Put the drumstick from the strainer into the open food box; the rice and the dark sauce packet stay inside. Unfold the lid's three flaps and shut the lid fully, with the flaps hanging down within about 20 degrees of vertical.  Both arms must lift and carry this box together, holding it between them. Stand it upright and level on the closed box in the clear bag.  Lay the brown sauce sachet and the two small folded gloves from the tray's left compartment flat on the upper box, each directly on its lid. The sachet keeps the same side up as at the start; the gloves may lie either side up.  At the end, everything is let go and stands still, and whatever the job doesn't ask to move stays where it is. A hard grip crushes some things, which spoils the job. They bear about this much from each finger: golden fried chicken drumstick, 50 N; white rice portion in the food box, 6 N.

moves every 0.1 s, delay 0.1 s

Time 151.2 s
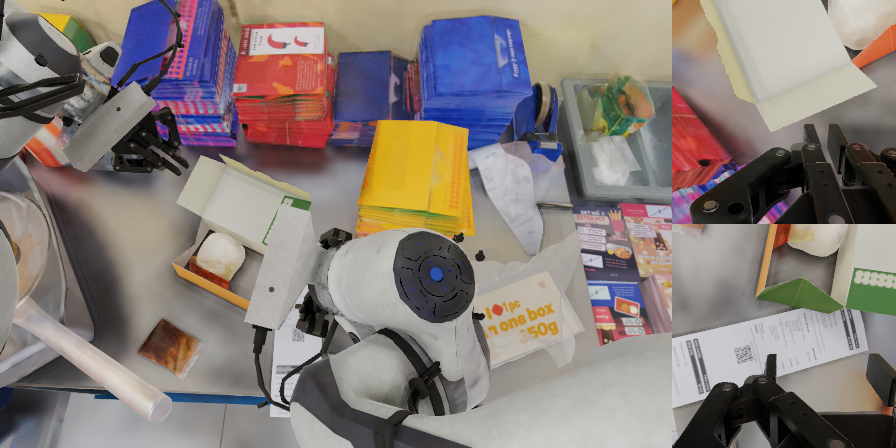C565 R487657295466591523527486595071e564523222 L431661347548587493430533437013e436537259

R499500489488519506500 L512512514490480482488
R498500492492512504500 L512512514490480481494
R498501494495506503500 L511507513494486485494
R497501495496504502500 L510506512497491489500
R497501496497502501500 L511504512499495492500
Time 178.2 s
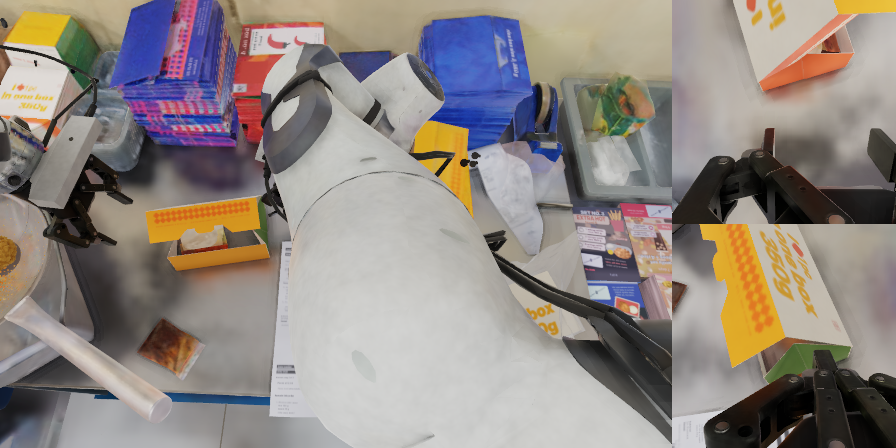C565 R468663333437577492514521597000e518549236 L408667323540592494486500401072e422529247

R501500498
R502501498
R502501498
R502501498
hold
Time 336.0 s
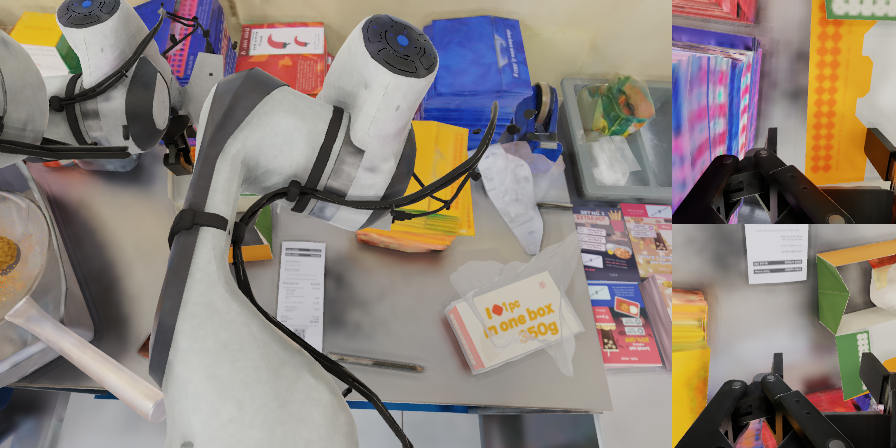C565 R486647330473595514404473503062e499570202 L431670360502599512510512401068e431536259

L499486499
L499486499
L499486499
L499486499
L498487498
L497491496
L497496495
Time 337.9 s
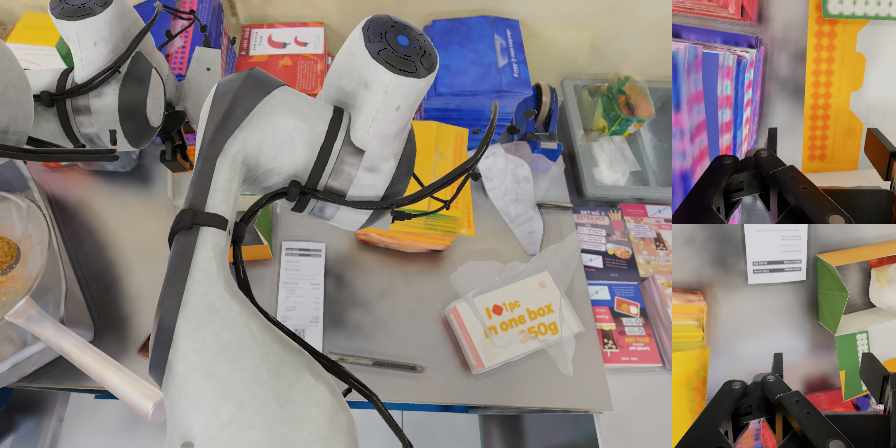C565 R485647330473595514404472503062e499570202 L431666360501599513510513401068e431534256

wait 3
L501502496
L502504493
L503505491500501500496
L504506489
L504506492500501499494
L503505495
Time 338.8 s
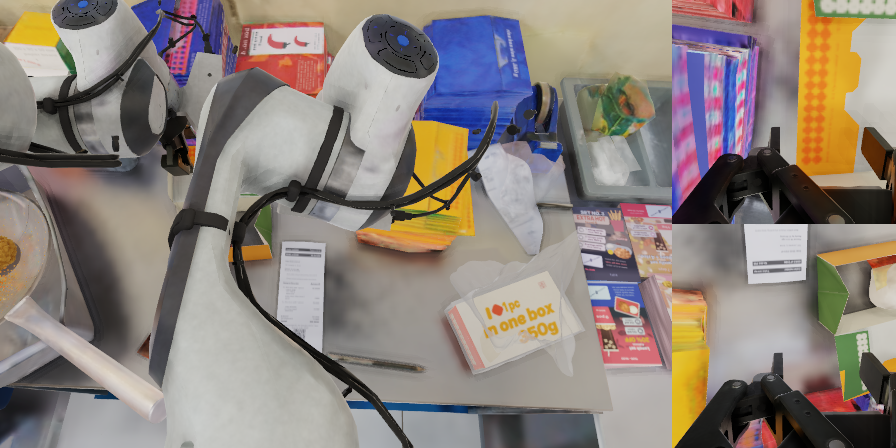C565 R485647330473595514404472503062e499570202 L431668358501599513510513401064e431534256

L503505497
L503505499
L503506500
L503507501
L504506502
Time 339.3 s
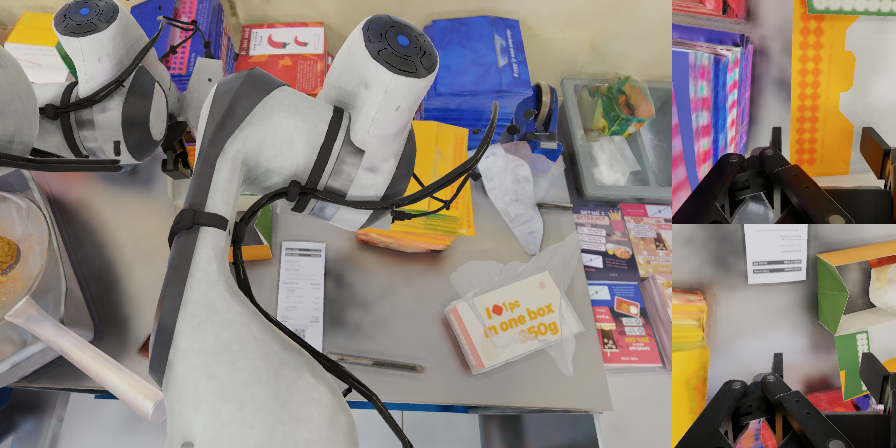C565 R485647330473595514404472503062e499570202 L431669357501599514510513401062e431534256

L504506502
L503505504
L503505506
L503504508
L503504509
L502502511
L502501512
L502499512
L501499511
L501498510
L501497510
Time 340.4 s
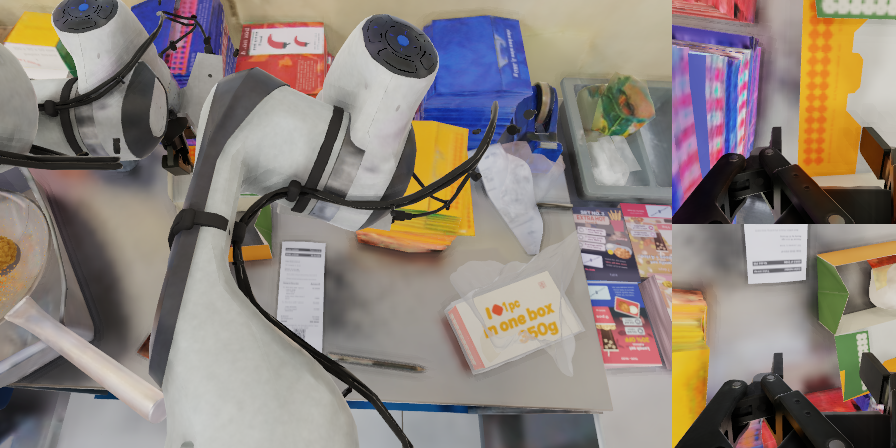C565 R485647330473595514404472503062e499570202 L431668359501599515510515402062e431534256

L501498508
L500500506
L500501504
L500502503
L500502503
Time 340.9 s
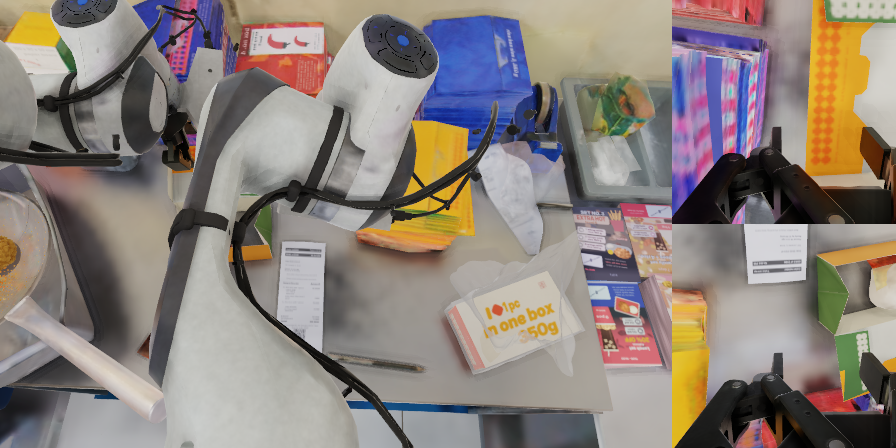C565 R485647330473595514404472503062e499570202 L431666361501599516510516402062e431534256

L500502503
L499502504
L499503504
L500504504
L502504502
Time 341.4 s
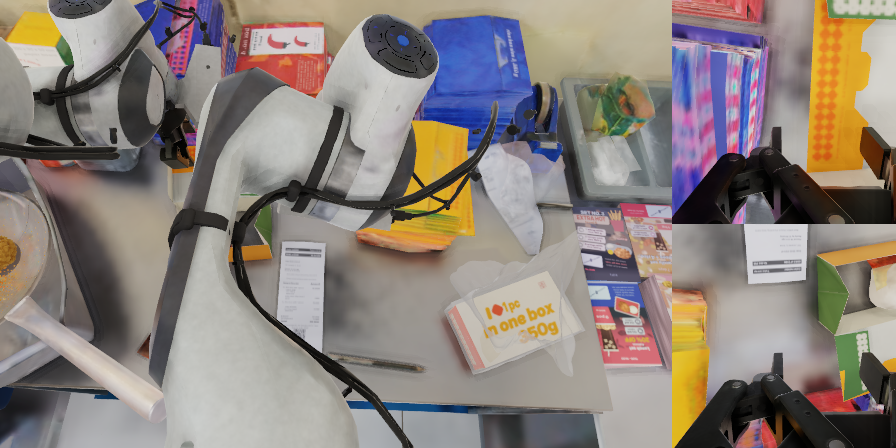C565 R485647330473595514404472503062e499570202 L431666361501599514510514401062e431535257

L504503501
L503501500
L502499501
hold
hold
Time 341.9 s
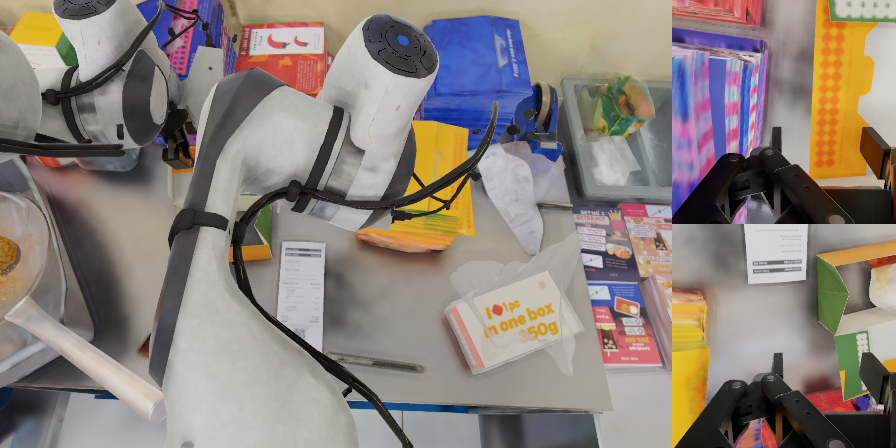C565 R485647330473595514404472503062e499570202 L431667361502599513509513401062e431535258

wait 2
L500500494
L501501489
L501502486
L502503483
L502504485
L502503487
L502503490
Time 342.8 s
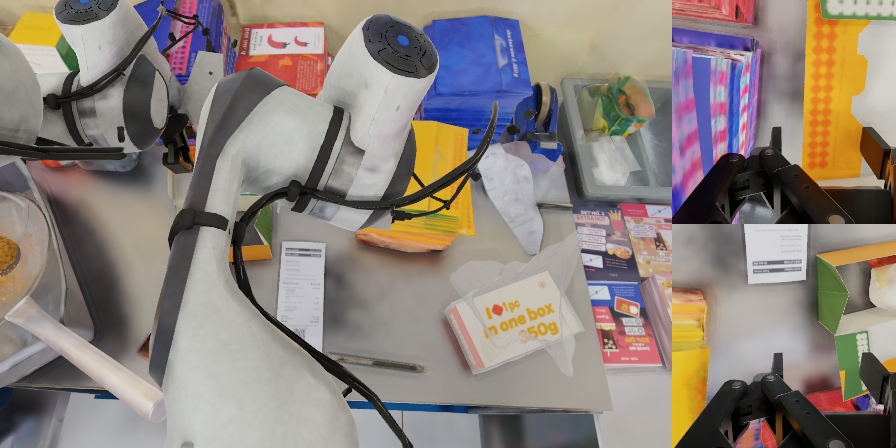C565 R485647330473595514404472503062e499570202 L431669360502599512509512401062e431535258

L502503492
L501504493
L501505494
L500505494
L500504495
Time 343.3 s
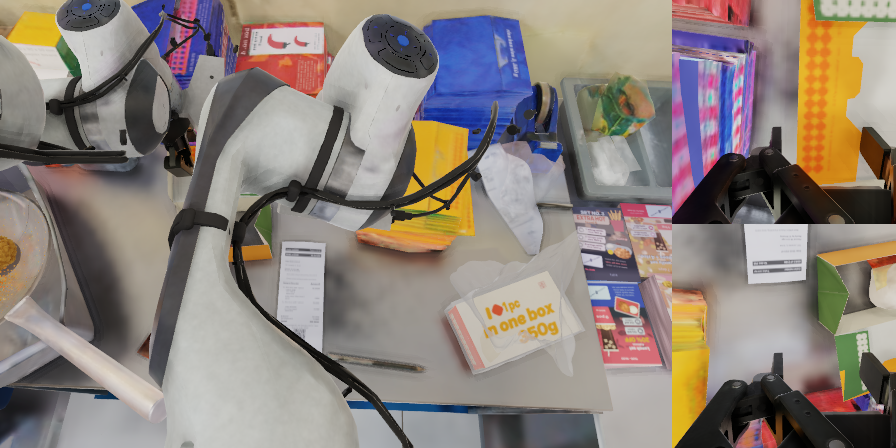C565 R485647330473595514404472503062e499570202 L432670359502599512509512401062e431535258

L499504496
L499503497
L499503498
L499503499
L499502501
L499502502
L498502503
L498501504
L499502504
L499502503
L500503502
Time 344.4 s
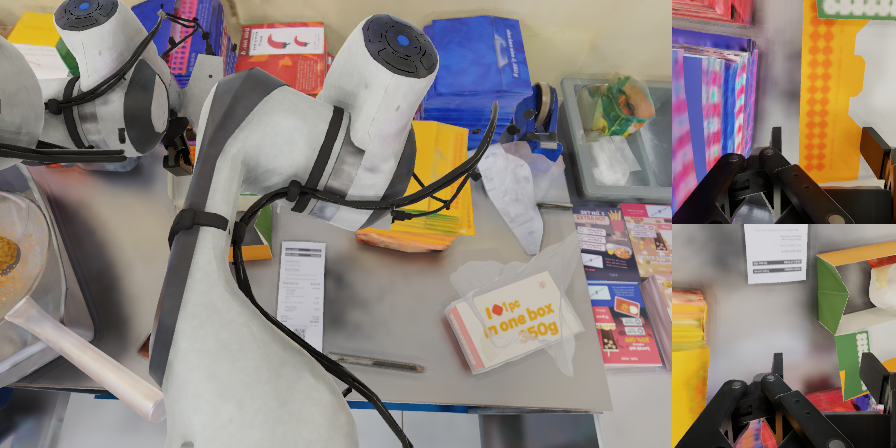C565 R485647330473595514404472503062e499570202 L431669359502599513509512401062e431535258

L500503502
L500503502
L500503502
L500502501
hold
hold
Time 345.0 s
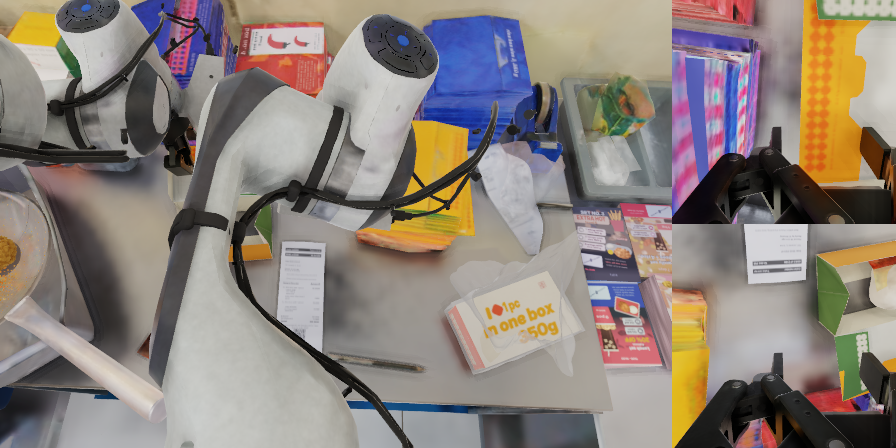C565 R485647330473595514404472503062e499570202 L431670360502599513509513401062e431536258

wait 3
L500500500
L499499501
L499498502
L499497503
L499495503501500501500
L499493504
L499492504
L499490504
L499489504502500501500
L498487505
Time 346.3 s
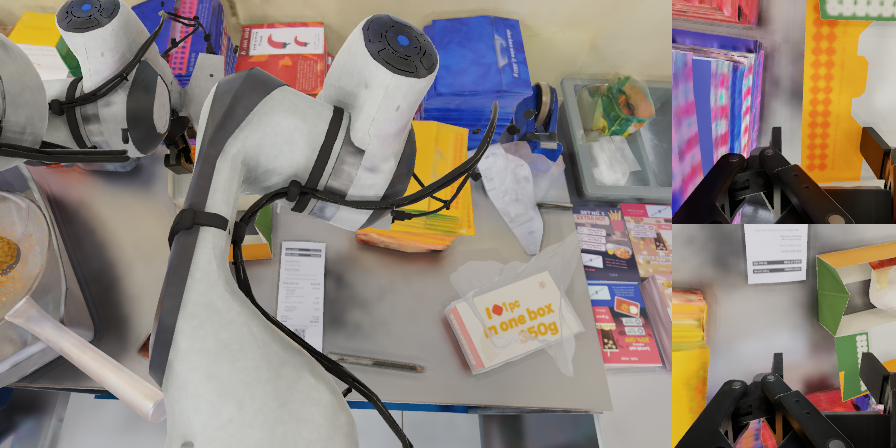C565 R485647330473595514404472503062e499570202 L432670361502599514509514401062e431536258

L498488504
L498489502
L498489501
L498490501
L498490501
L498490501
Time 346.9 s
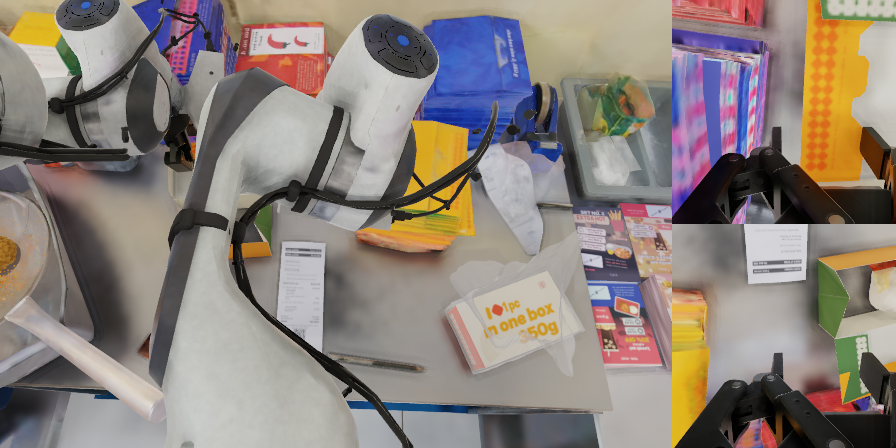C565 R485647330473595514404472503062e499570202 L432669362502599515509515402062e431536258

L498490500
L498492499
L498495498
L499497497
L500499496
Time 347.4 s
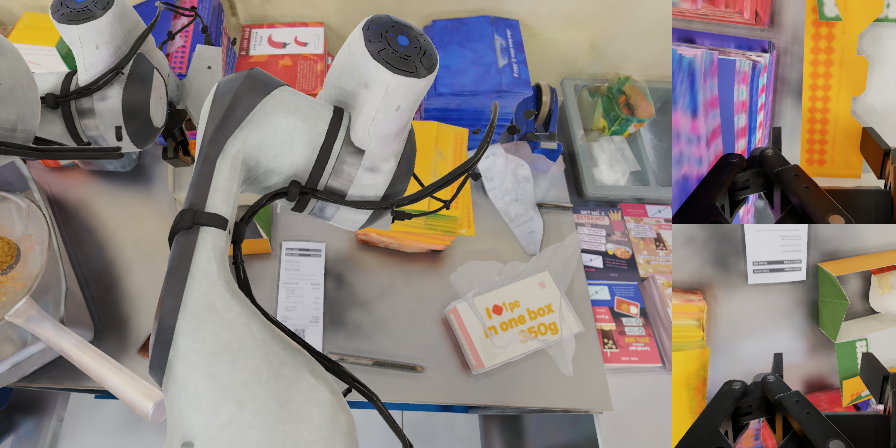C565 R485647330473595514404472503062e499570202 L431667363502599517509516402062e431535257

L500500495
L501501495
L501502496
L501502496
L501502497
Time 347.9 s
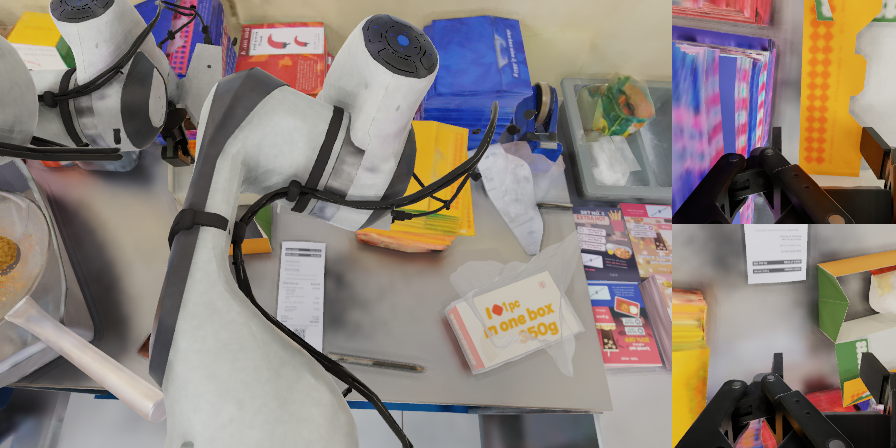C565 R485647330473595514404472503062e499570202 L431666362501599516509516402062e431535257

L500501498
L500501499
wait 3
L501499498504500500500
L501499497507500501500
L501499497513500501500
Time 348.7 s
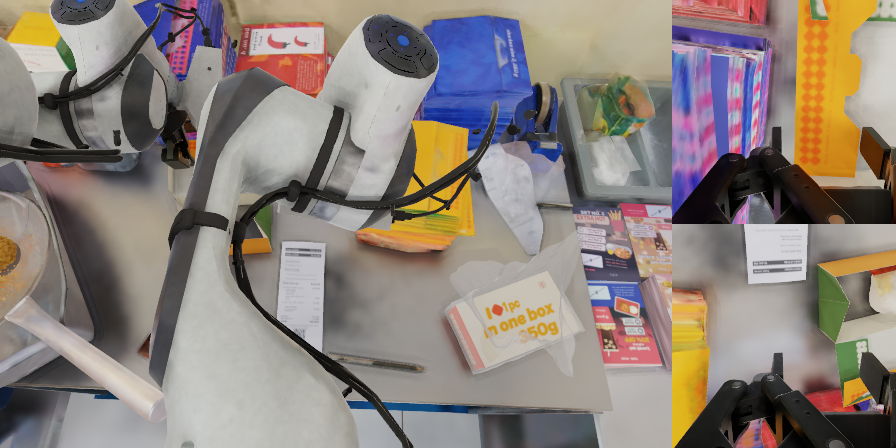C565 R486647330473595514404472503062e499570202 L431666362501599516509516402062e431535256

L501499497517500502500
L501499496520500503500
L501498495522500503500
L501498496516500502500
L500498497510500501500
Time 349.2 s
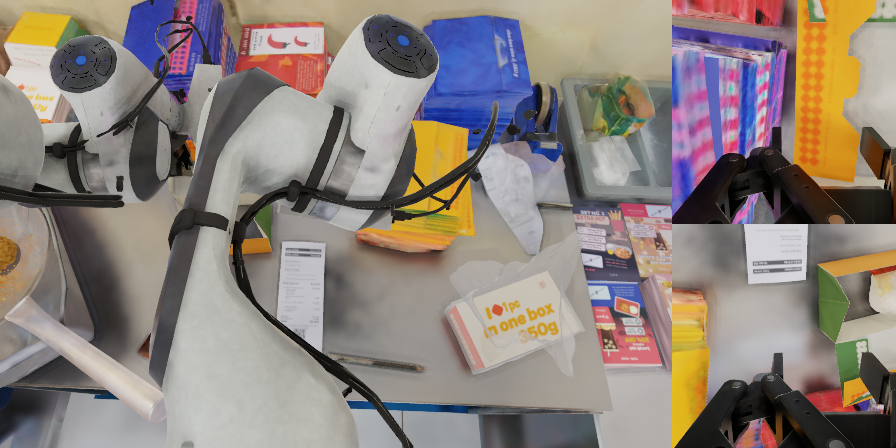C565 R486647330473595514404472503062e499570202 L431667361499593537508537407062e431533254

L499495502507500500500
L499492508508500500500
L500491509509500500500
L499492507508500500500
L498491505506500500493
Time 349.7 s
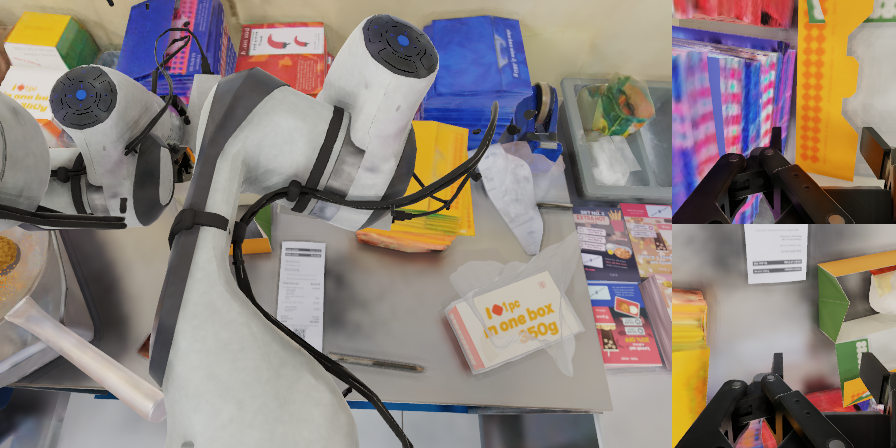C565 R486647330473595514404472503062e499570202 L432665361499589545507545411062e432533253

L497490504504499500493
L497488504503499500489
L497486504502499500495
L498485504502499500489
L498485504501499500493
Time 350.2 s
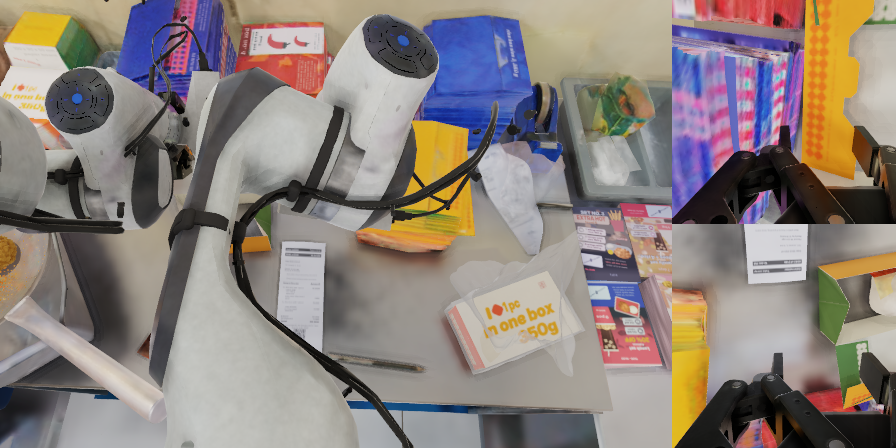C565 R486647330473595514404472503062e499570202 L431662362498588548507548413050e432532252

L498486506501500499484
L498486508500500499490
L497489510500500500484
L496490513500500500492
L496492515500500501488
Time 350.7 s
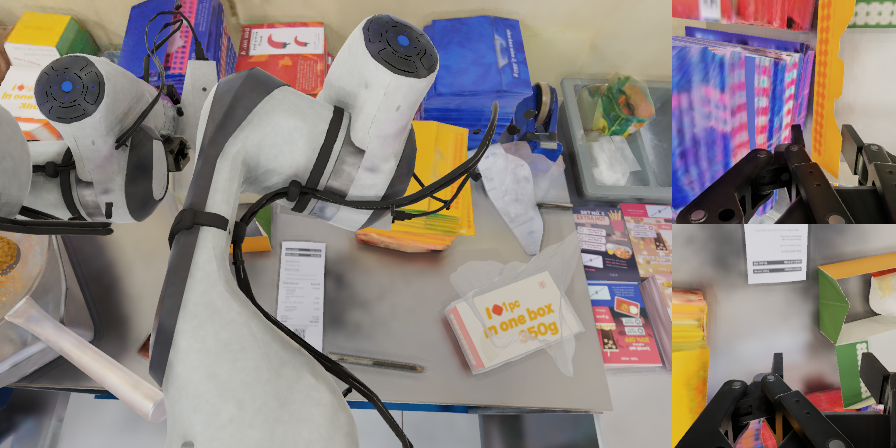C565 R486647330473595514404472503062e499570202 L431658363499587548508548413030e431530249

L497494516500500501494
L497495514500500501495
L498497512
L498490506
L499482501
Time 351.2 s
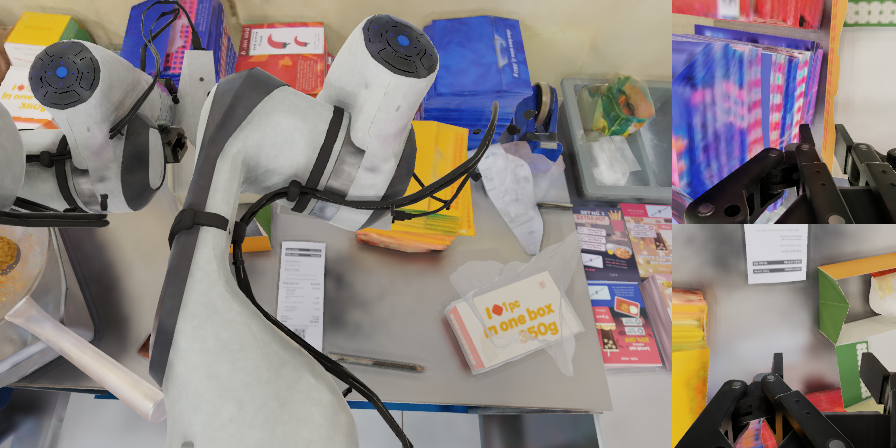C565 R486647330473595514404472503062e499570202 L431656365499588548508548413021e431530248

L501475495
L503472489499500500500
L506483478495500499490
L508495469492500499490
L509504465490500499482
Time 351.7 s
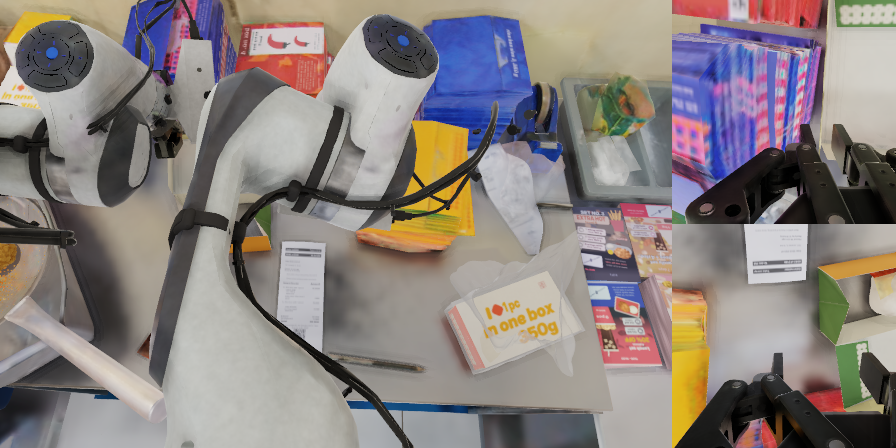C565 R486647330473595514404472503062e499570202 L431650362497589546508546411016e430527243

L509508467489500499491
L507505478492500499491
L504508488494500499500
L502510497495500499500
L501512500495500499500
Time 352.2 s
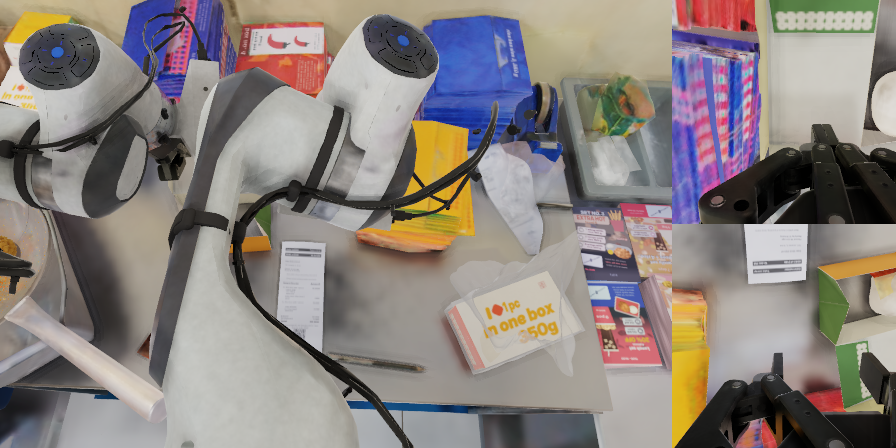C565 R486647330473595514404472503062e499570202 L433654350497594534508534406002e427526238

L502513505496500499498
L501514509497501500498
L500514512497501501498
L498514515497501501498
L497512517
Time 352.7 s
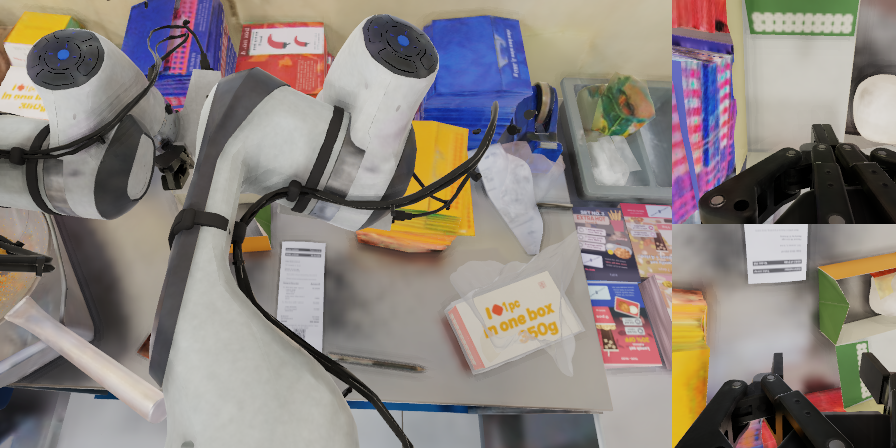C565 R486647330473595514404472503062e499570202 L434658347499596528510528405002e428526239

L496512518498501501498
L496510517
L497507516
L498505516
L499503515
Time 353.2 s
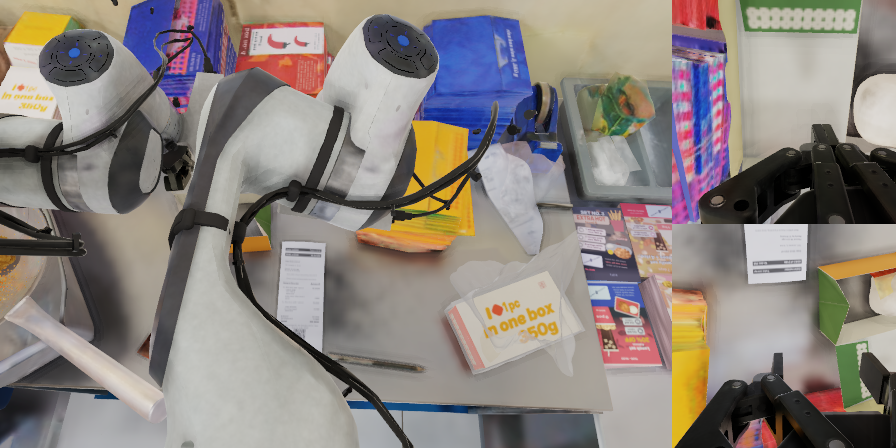C565 R486647330473595514404472503062e499570202 L434661348498597526510526404002e431527242

L499502514
L498502514
L498503512
L498503509
L499502505
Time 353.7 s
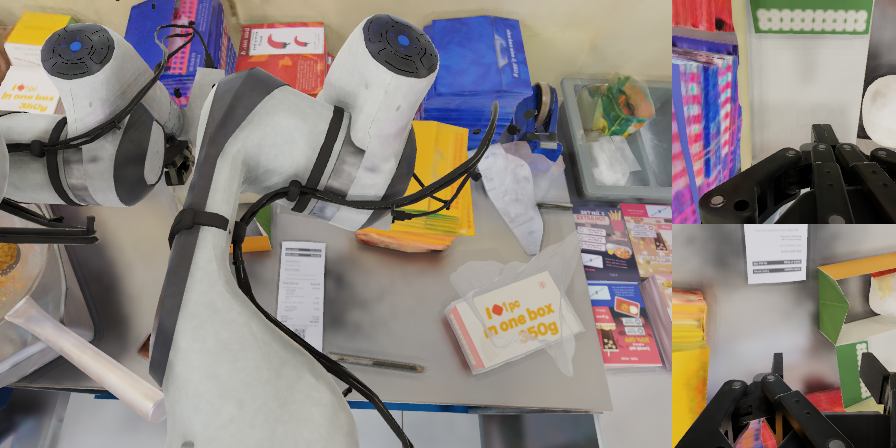C565 R485647330473595514404472503062e499570202 L434661351498597526509526404002e432528244

L500501502
hold
L500498498
L500498498
L500498498
L500498498
L500498498
L500498498
L501498498
L501498498
L501498498
L501498498
L500499497
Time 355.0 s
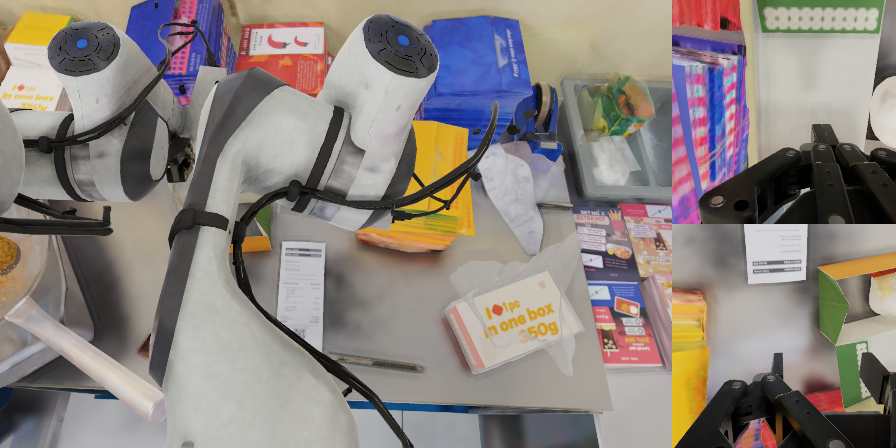C565 R485647330473595514404472503062e499570202 L434662352497596526509526404002e433529246

L500499497
L500500497
L500501497
hold
hold
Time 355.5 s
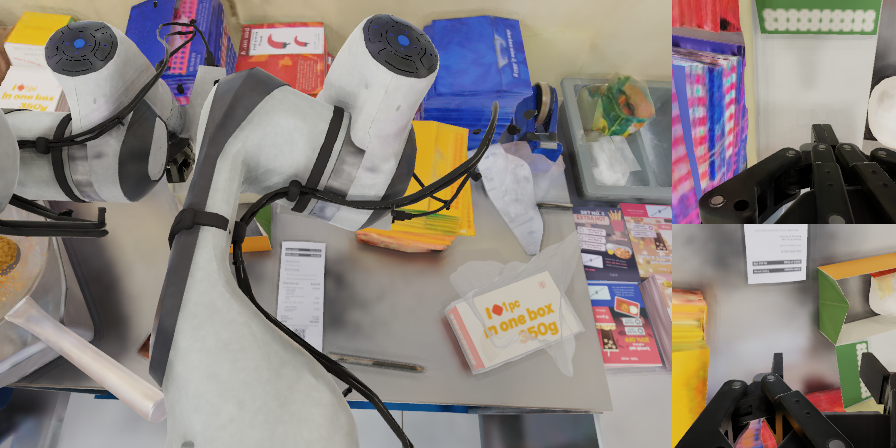C565 R485647330473595514404472503062e499570202 L434662352498597526509526404002e433529245

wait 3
L493499501
L487499500
L483499499
L480499499
L483499498
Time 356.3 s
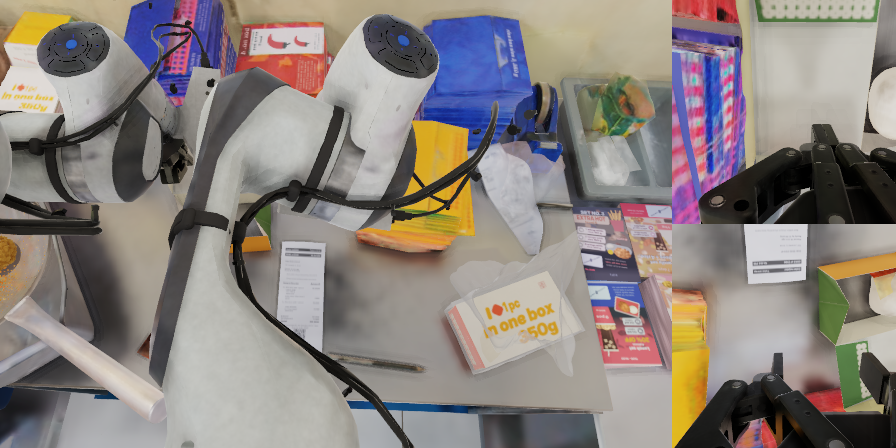C565 R485647330473595514404472503062e499570202 L431662352498597526508526404002e432529245

L486499499
L489499499
L490499499
L490500499
L490500499
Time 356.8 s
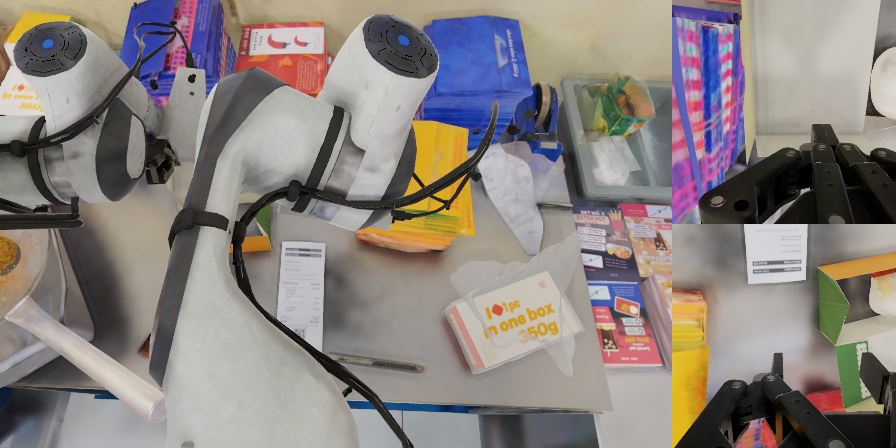C565 R485647330473595514404472503062e499570202 L426662351498597526508526404002e430528245

L492500500
L495500500
L499490499
L503480496
L505470494
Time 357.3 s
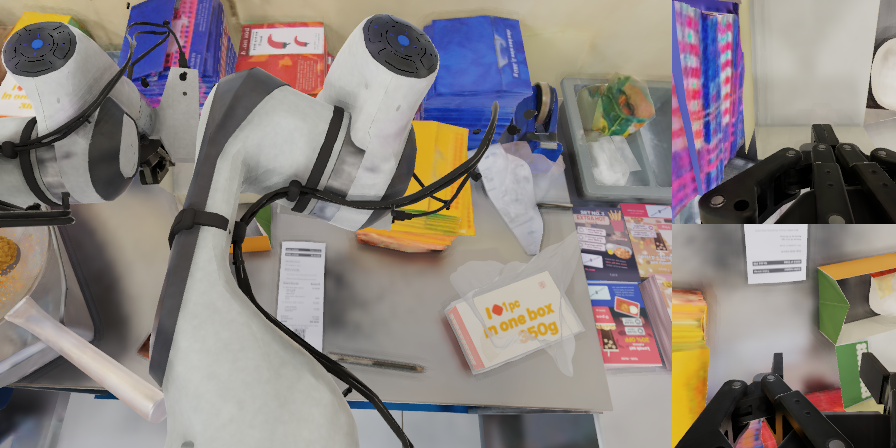C565 R485647330473595514404472503062e499570202 L424661351498597526508526404002e429528244

L507464490
L501460487
L494459484
L483471481498507499514
L475484480496514499500
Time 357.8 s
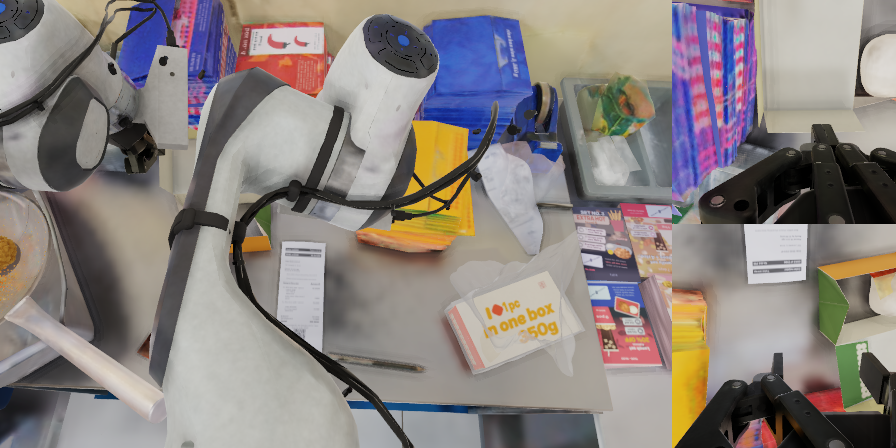C565 R485647330473595514404472503062e499570202 L424648348498597526507526404002e421524234

R489505509502499495500 L472496480495519500509
R477509517504498491500 L472502483495520500500
R471512523505497488500 L478503487495518500500
R466514530506498484508 L479502489495517500505
R467517536507499481508 L479501490495518500505
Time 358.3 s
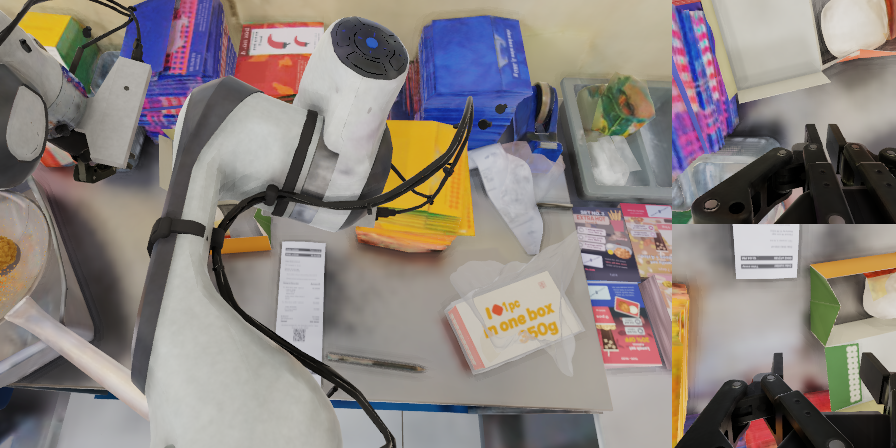C565 R479648332475596515403475499062e498571203 L414647341504598519484520403012e414523228

R472518538507500480507 L479499493496516500505
R472522540508500478500 L476498493496517500506
R472524542509500477500 L474497494496518500506
R477523538509500479500 L476496496496516500505
R479527536508500481506 L473496495496518500506
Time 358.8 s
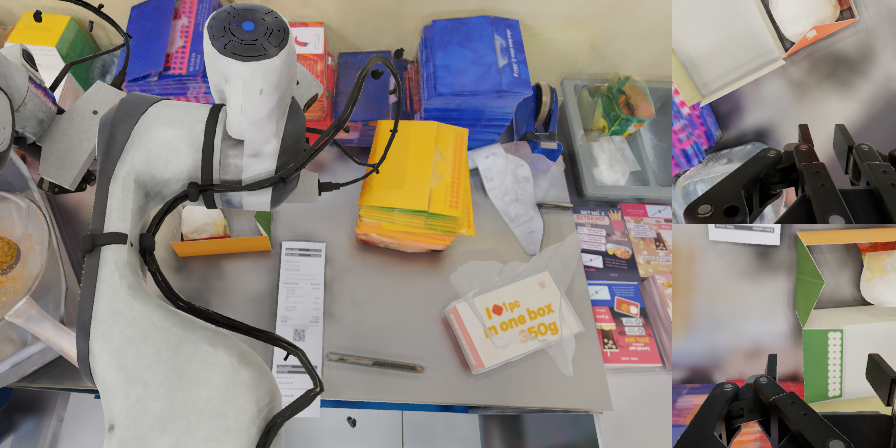C565 R466651341490598520401491493070e495580210 L406649335509599511461514409023e412523228

R482531533508500483506 L470497493495520500506
R487536529506501486506 L465498492494523501511
R490541526505502489500e496532527 L461499491493524501505
R495543523504503492500e498527524 L459500492493524502510
R497543520503503494500 L458502493493524503506
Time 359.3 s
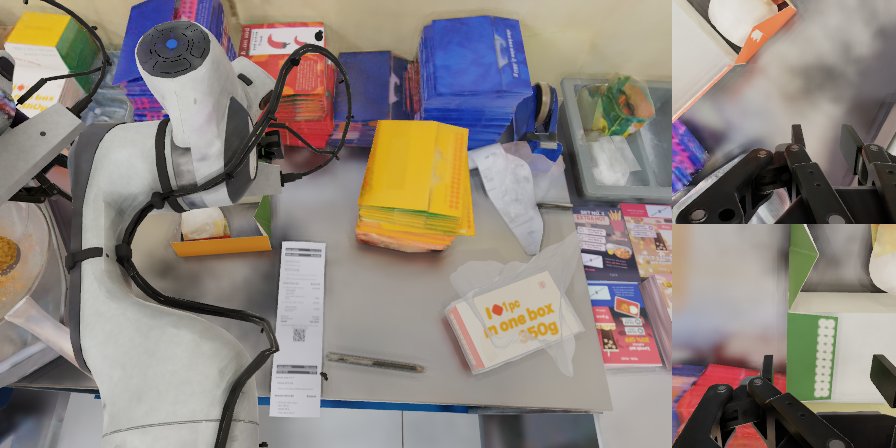C565 R459660348501597524401504491076e493589217 L397648329514599502436510424033e411523228

R500531516502503495500 L457503493492524504511
R502520514503503495500 L457504493492525504506
R503512512503503495500 L456504493492525504511
R502509510503503495500e500508508 L455504493492525504506
R502509509503503495500e500507508 L455504493492525505511
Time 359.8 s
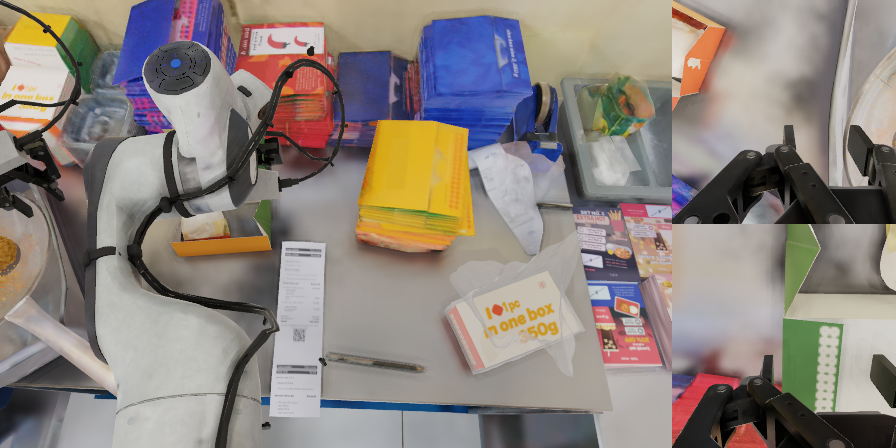C565 R458667351502597525401504491076e493592221 L384649323513599490414507450048e412524232

R502509509502503495500 L455504492491525505506
R501507507501502497500 L454504491491525505511
R502504506 L453503490491525505506
R502502505 L451503489490526506511
R502502502 L450502488490527507505
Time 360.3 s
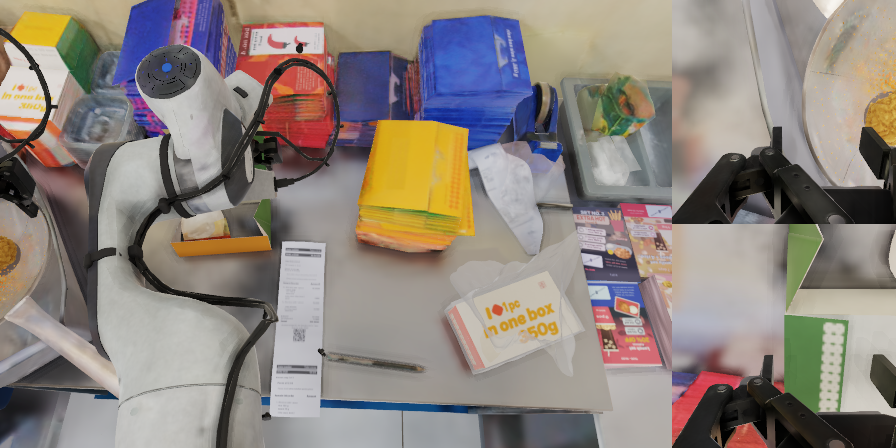C565 R458669353506596526401508493076e493593223 L373651317509598480402506481062e415525238

L452501488490525507511
L457501490491522506506
L462500493492519506506
R500499498 L470500497494513506500
R501498499e501493499 L473499499494511506505
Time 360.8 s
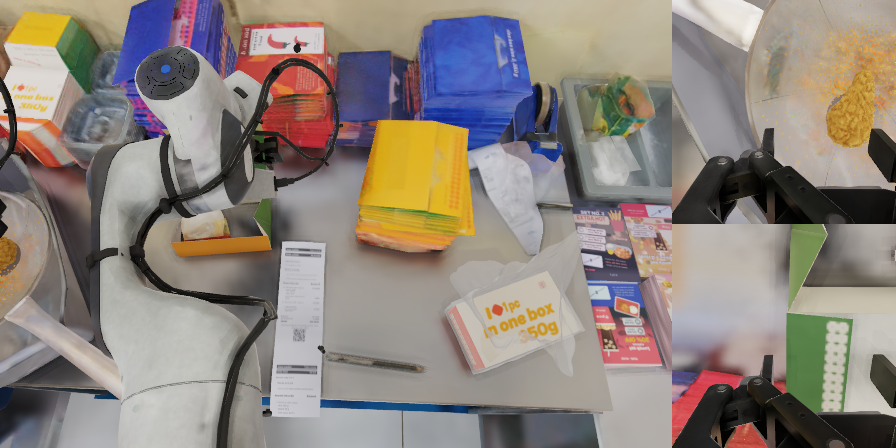C565 R458670353507596526401509493076e493593224 L361652312502596473401505510073e416527242

R501498499e501493499 L475499500494509506505
R499499498 L475499501494509506505
R498499497 L475499501495508507500
R498498496 L475499500495508507500
R498498496 L476499501495508506500
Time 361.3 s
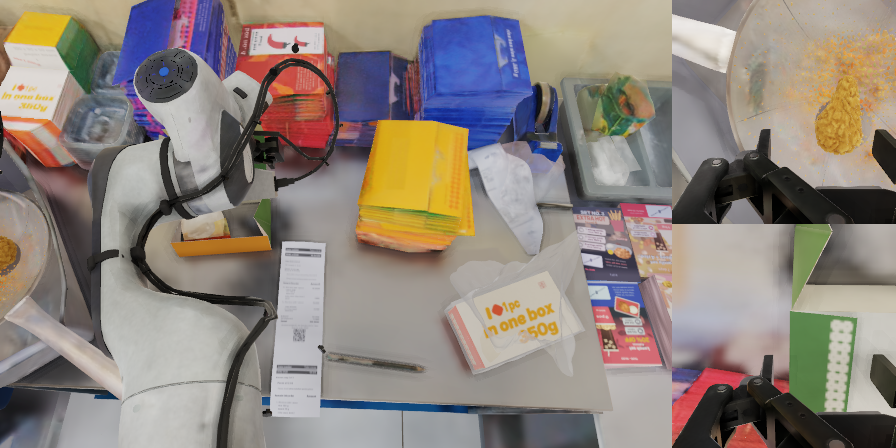C565 R459670354508596527401510494076e493593224 L357652310498595470402505521078e416527243

R498497496 L476499501495508506500
R499498497 L478499502496506506500
R500498498 L480499504496504507500
R502499499 L483499506497502507500
R503500500 L484499507497502507500
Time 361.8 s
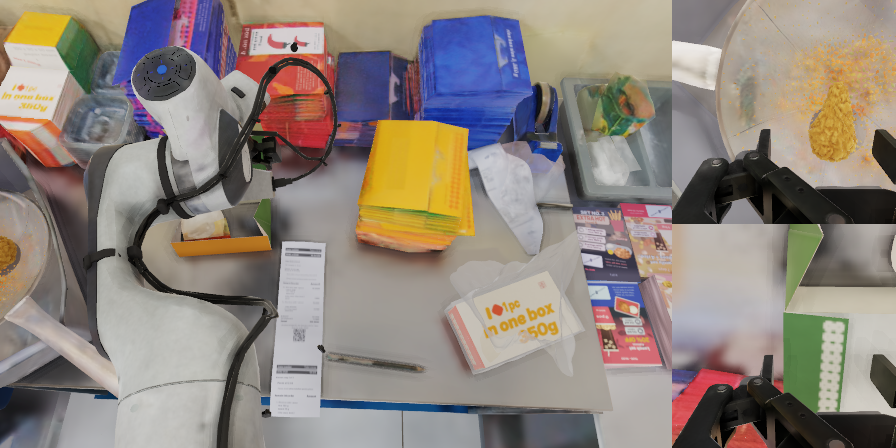C565 R458669353507596526401509493076e493592224 L355652308497595469404505527078e416527243

R504501500 L484499507497501507500
R503502500 L484499506497501507500
R502501500 L486499506498500506500
L490500505498500504500
L494501503499499503500
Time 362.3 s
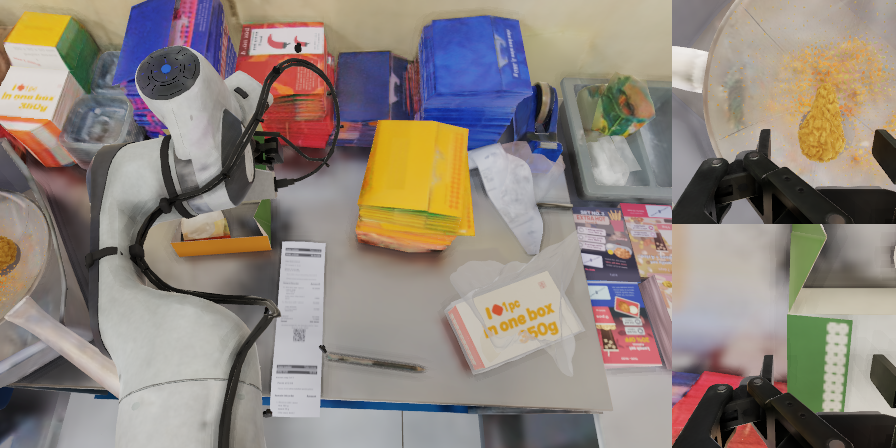C565 R459670353507596526401509494076e493592224 L352652309492594467404502529078e416528245

L498500501
L500500500
hold
L502498499
L502498499
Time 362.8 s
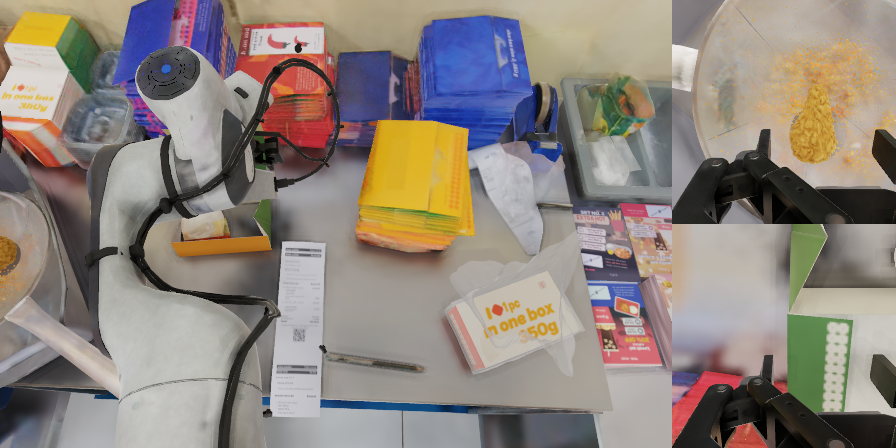C565 R459670353507596526401509494076e493592224 L350652310490593466404500528078e417529248

L502499500
L502499500
L502499500
L502499499
L502499499
L502499499
L502500499
L502501498
L502501497
L502502498
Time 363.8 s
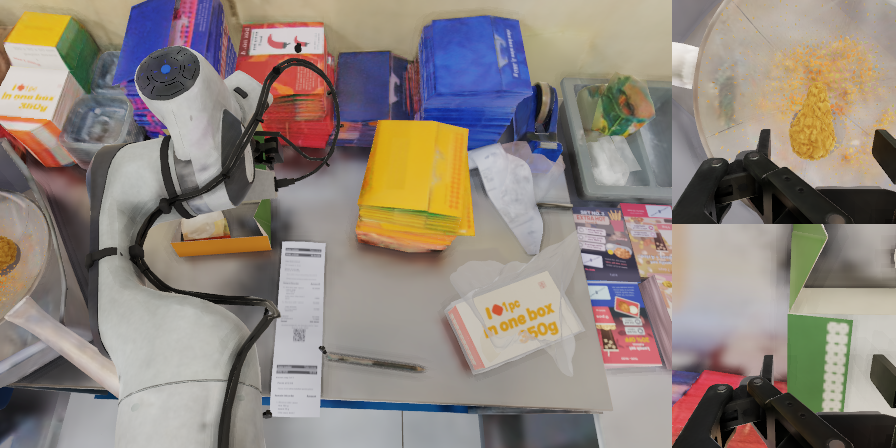C565 R459669353507596526401509493076e493592223 L351652311490594467404500528078e417529247

L501501498
hold
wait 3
R501503501
R502506502
R503508503
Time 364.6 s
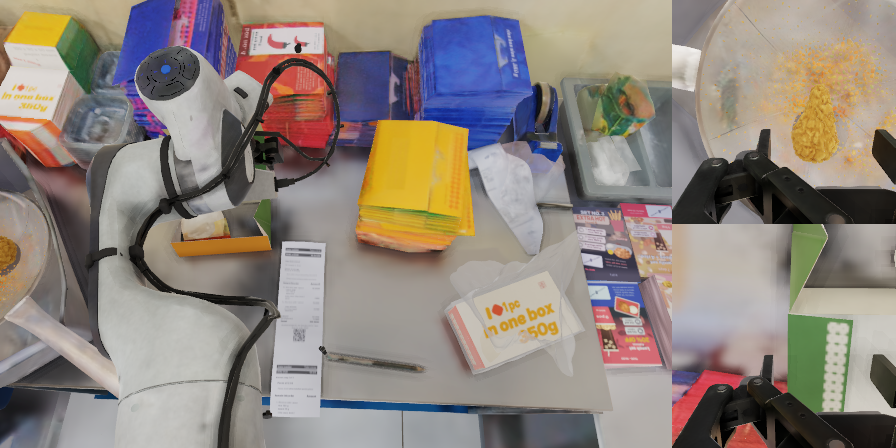C565 R459669353507596526401509493076e493592223 L351652310491594466404500528078e417529247

R503510503
R502511504
R501511504
R500510505
R499508505
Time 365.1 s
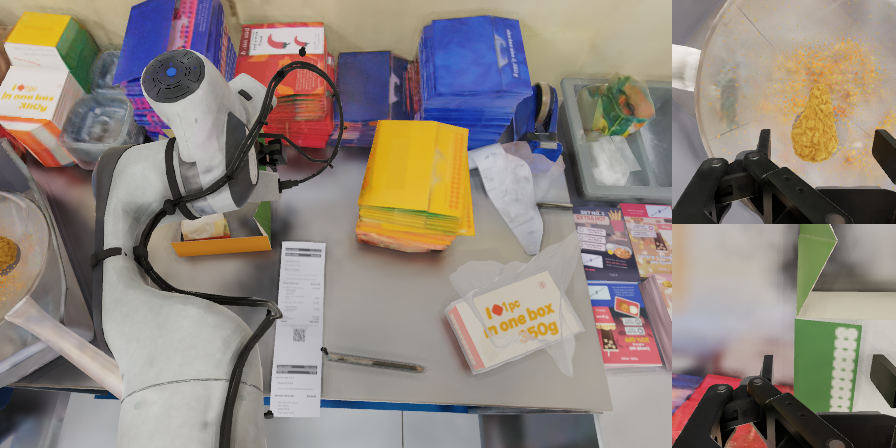C565 R460671353507596526401509494076e493592223 L351652310491594467404500528078e417529247

R500507505
R502506506
R503506506
R504506506
R504506505
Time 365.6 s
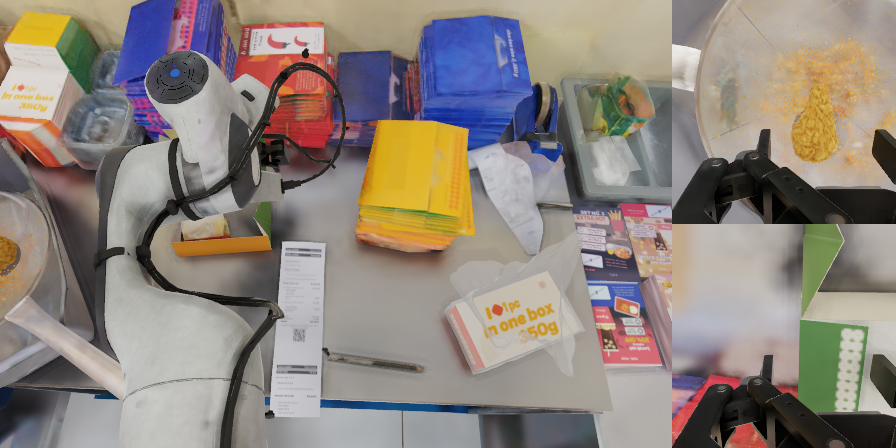C565 R461671353508596526401510494076e493592223 L351652310491594467404500528078e417529247

R503505505
R503504504
R502503503
R501501502501500501500
R501499501501500500500
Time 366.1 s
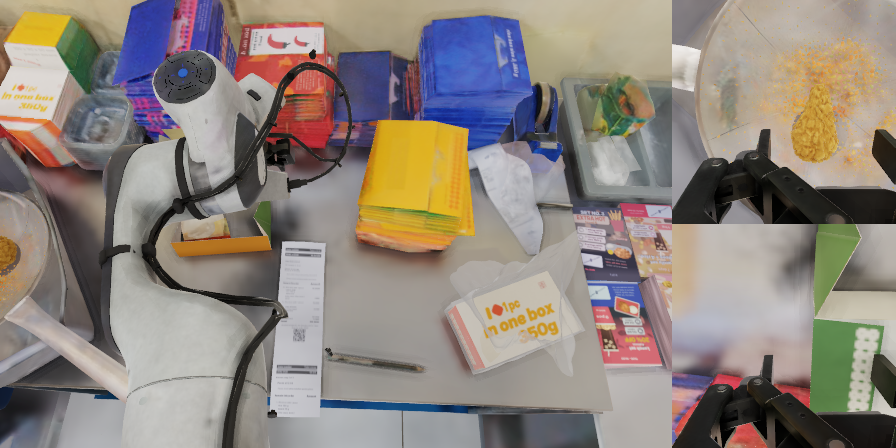C565 R464672353508596526401510494076e493592223 L351652310491594467404500528078e417529247

R501497501501500499500
R502495500501501498500
R503494500501501497500
R505494499501501495500
R507493498500502494500
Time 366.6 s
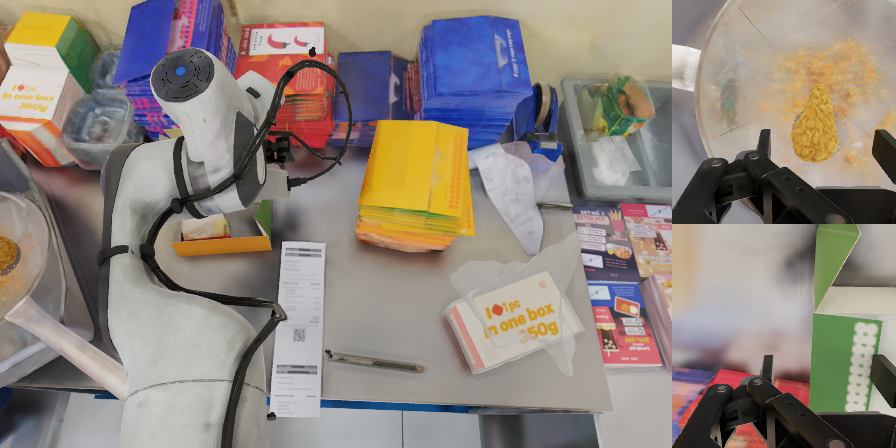C565 R464670354509596527401511493076e493592223 L351652310491594467404500528078e417529247

R508493497500503494500e500498499
R509493497500503494500
R509492497500504494500
R510492496500504495500
R512491496499504496500
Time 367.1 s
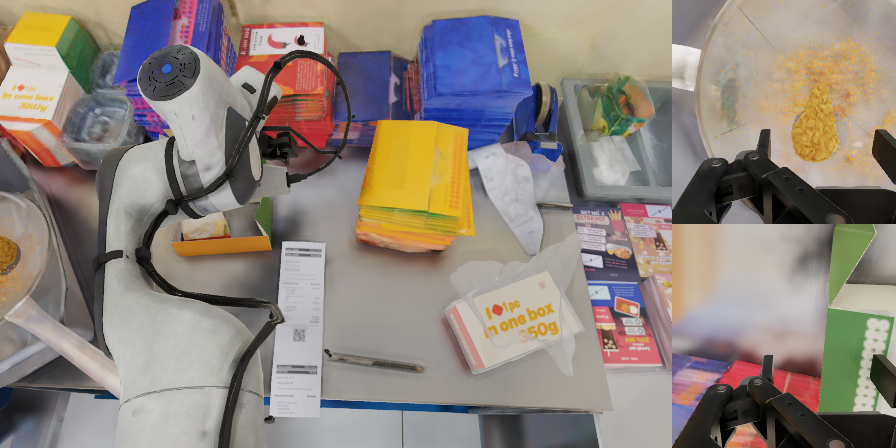C565 R467667354515595528402517494076e493591222 L351652310491594467404500528078e417529247

R514492496499503497500
R516494496499503498500
R513496496499503498500
R512497496
R510498496
